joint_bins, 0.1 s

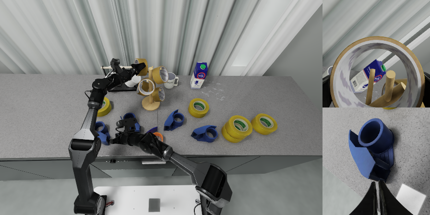R joints 57 106 -89 15 22 27, 284 187 131, 39 72 -57, 47 -69 -55, 0. L joints -7 126 -131 -79 46 24, 591 89 301, 70 -72 -3, -46 -47 75, 93. Camera 0 1 783, 57 -5 -82, -2 -100 4

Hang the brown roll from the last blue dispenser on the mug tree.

128 128 128 128 128 128 0 128 127 131 126 128 132 203
